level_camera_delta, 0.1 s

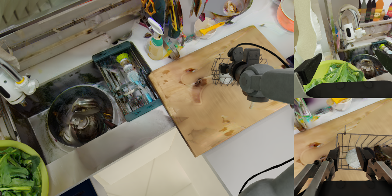R 309 840 529, -1 78 63, 100 -2 3, 36. L -427 652 64, -23 29 93, 97 -2 25, 100. Camera 971, 0 91 42, 100 0 0

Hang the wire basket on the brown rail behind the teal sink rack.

R484500498505501502496
